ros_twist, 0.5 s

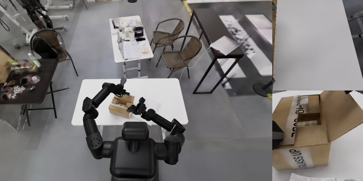R 432 82 118, 28 60 -75, -30 -69 -66, 0. L 611 141 152, 41 -13 -90, -29 -96 0, 107. Camera -178 -25 1359, 56 3 -83, 4 -100 -1

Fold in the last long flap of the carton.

right_twist: {linear: {x: 0.001, y: 0.000, z: 0.002}, angular: {x: 0.00, y: 0.00, z: 0.00}}
right_gripper: {position: 0.000}
left_twist: {linear: {x: 0.035, y: -0.005, z: -0.052}, angular: {x: -0.02, y: -0.10, z: 0.00}}
left_gripper: {position: 0.107}
